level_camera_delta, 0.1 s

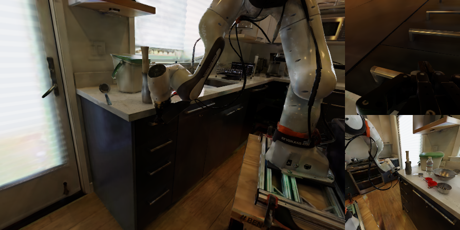R -20 354 821, 10 85 52, -72 42 -55, 0. Camera 267, 2 35 94, 100 -6 0

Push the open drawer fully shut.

R508494490502500502499
